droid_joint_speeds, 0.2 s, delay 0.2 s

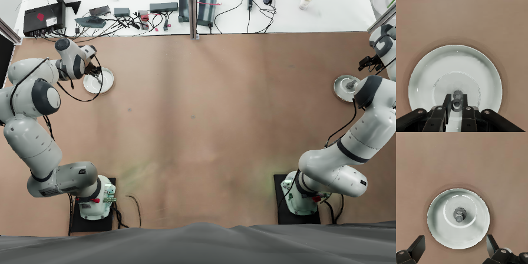R joints -29 34 -7 -85 5 119 -39, 581 -931 185, 0 0 -100, 1 -100 0, 87. L joints 12 27 -7 -115 4 153 2, 649 592 87, 17 0 -98, 1 -100 0, 18. Camera -143 -3 1309, 33 0 -95, -2 -100 -1

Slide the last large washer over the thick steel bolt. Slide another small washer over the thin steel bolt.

[0.00, 0.00, 0.00, 0.00, 0.00, 0.00, 0.00, 0.00, 0.00, 0.02, 0.00, 0.01, 0.00, 0.01, 0.00, 1.00]
